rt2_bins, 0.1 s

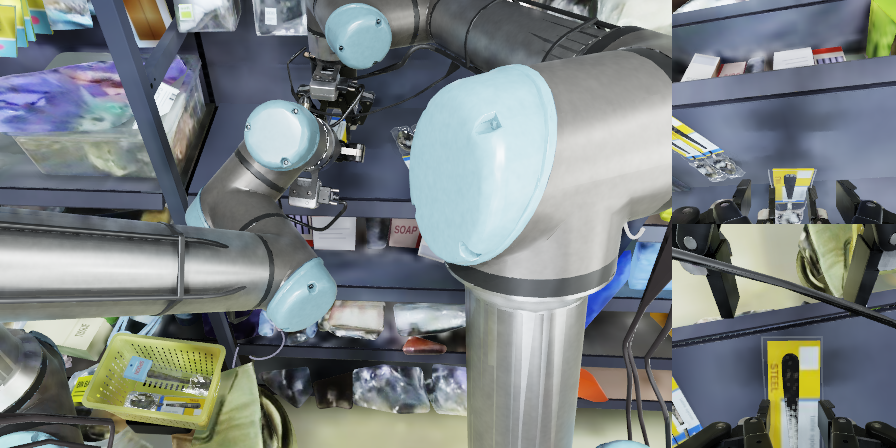R 613 -6 409, 8 -4 -100, 21 98 -2, 42. L 525 10 435, 73 -15 -67, 19 98 0, 71. Camera -112 -6 958, 67 0 -75, 0 -100 0

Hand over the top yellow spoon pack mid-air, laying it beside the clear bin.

0 128 128 128 128 128 128 249 129 128 127 128 128 128 47
